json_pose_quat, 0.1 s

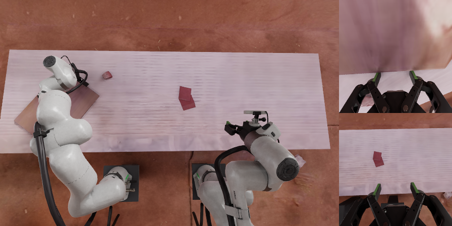R 344 -362 381, 46 -1 -89, 1 -100 2, 91. L 682 583 -1, 4 0 -100, 61 79 2, 91. Camera 295 3 1132, 13 -5 -99, -1 -100 5
{"right": {"position": [0.344, -0.362, 0.381], "rotation": [0.009, 0.971, 0.009, 0.237], "gripper": 0.091}, "left": {"position": [0.682, 0.583, -0.001], "rotation": [0.017, 0.323, 0.946, 0.005], "gripper": 0.091}}

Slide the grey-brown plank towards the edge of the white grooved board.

{"left": {"position": [0.599, 0.582, 0.001], "rotation": [0.001, 0.373, 0.928, -0.002]}}
